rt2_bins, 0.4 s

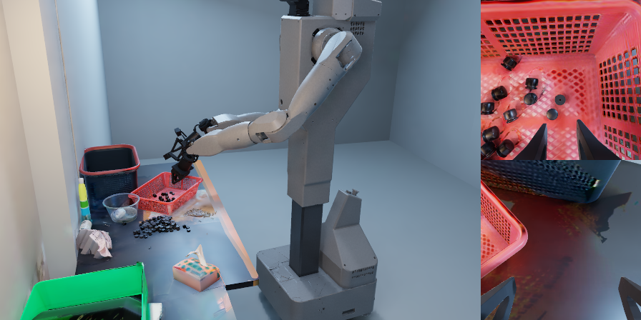R 598 -295 139, 77 -8 -63, 2 -99 15, 89. L 650 -117 74, 36 -38 -85, -72 -70 0, 25. Base. Camera 1084 1792 884, -35 -87 -34, -93 37 0

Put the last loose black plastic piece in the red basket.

0 128 128 128 128 128 128 2 118 138 168 127 128 127 0 128 128 128
